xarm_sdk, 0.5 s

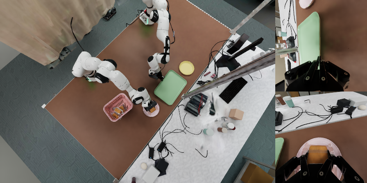R 789 -384 43, 61 -14 -78, -23 -97 -1, 70. L 655 -39 48, 59 0 -80, -80 -4 -59, 5. Camera 724 -554 1405, -14 16 -98, 75 66 0
right.set_servo_cartesian([788.5, -384.2, 43.3, -179.6, -38.9, -13.5])
right.set_gripper_position(671)
left.set_servo_cartesian([655.1, -38.6, 47.7, -143.5, -1.3, -87.9])
left.set_gripper_position(49)

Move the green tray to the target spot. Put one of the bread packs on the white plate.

right.set_servo_cartesian([788.5, -384.2, 43.3, -179.7, -38.9, -13.5])
right.set_gripper_position(284)
left.set_servo_cartesian([653.0, -39.4, 24.6, -146.3, 0.0, -88.8])
left.set_gripper_position(0)
